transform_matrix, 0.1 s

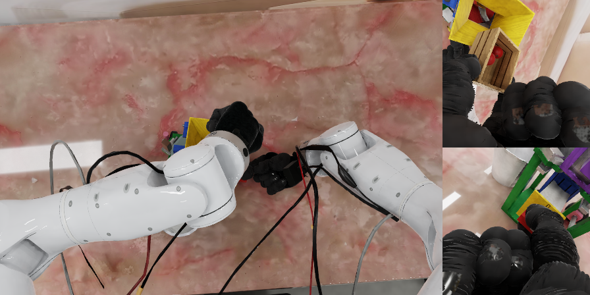R 433 -98 69, 16 99 1, 6 -1 100, 6, tips 21 -136 192, 12 -157 192, 8 -122 129, 21 -120 123, 32 -118 111. L 428 -66 300, 7 12 -99, 86 -51 0, 42, tips -14 116 191, -13 173 194, -1 122 126, 9 123 120, 18 125 100. Camera 79 -20 1214, 34 -3 -94, -9 -100 0
right matrix: -0.986 0.056 0.156 0.433 0.156 -0.015 0.988 -0.098 0.058 0.998 0.006 0.069; gripper: 0.006; thumb: 0.021 -0.136 0.192; index: 0.012 -0.157 0.192; middle: 0.008 -0.122 0.129; ring: 0.021 -0.120 0.123; little: 0.032 -0.118 0.111
left matrix: 0.503 0.862 0.070 0.428 0.854 -0.508 0.117 -0.066 0.136 0.001 -0.991 0.300; gripper: 0.042; thumb: -0.014 0.116 0.191; index: -0.013 0.173 0.194; middle: -0.001 0.122 0.126; ring: 0.009 0.123 0.120; little: 0.018 0.125 0.100

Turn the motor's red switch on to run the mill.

right matrix: -0.985 0.057 0.161 0.435 0.160 -0.011 0.987 -0.099 0.058 0.998 0.001 0.068; gripper: 0.000
left matrix: 0.504 0.861 0.069 0.428 0.853 -0.509 0.117 -0.066 0.136 0.000 -0.991 0.300; gripper: 0.029; thumb: -0.014 0.117 0.191; index: -0.014 0.173 0.194; middle: -0.001 0.122 0.125
